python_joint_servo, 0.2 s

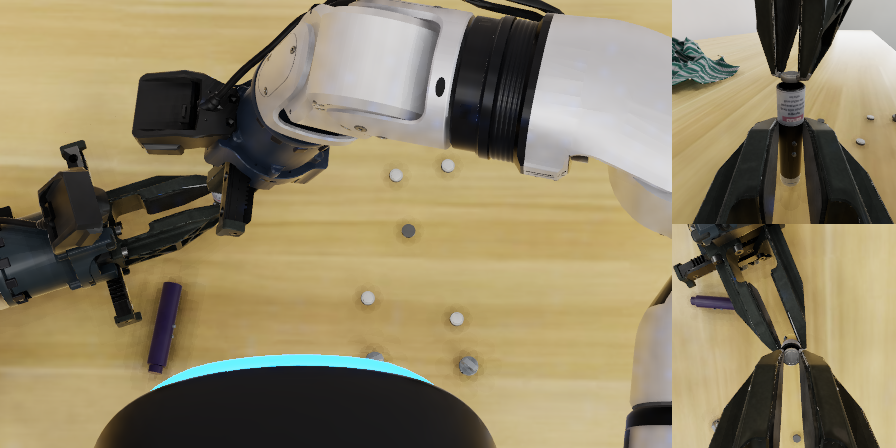R joints -87 -25 83 6 78 58 18, 258 60 105, 2 37 -93, 100 -7 -1, 8. L joints -11 36 -40 35 -46 -37 -62, 256 70 69, 33 -94 1, -94 -33 1, 12. Camera 0 1 842, 30 -1 -95, 1 -100 1
right.servo_j([-1.527, -0.435, 1.446, 0.113, 1.355, 1.010, 0.314])
right.gripper.move(0.008)
left.servo_j([-0.186, 0.631, -0.694, 0.611, -0.811, -0.650, -1.086])
left.gripper.move(0.012)

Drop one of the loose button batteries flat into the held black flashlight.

right.servo_j([-1.529, -0.433, 1.449, 0.112, 1.352, 1.011, 0.320])
right.gripper.move(0.023)
left.gripper.move(0.000)
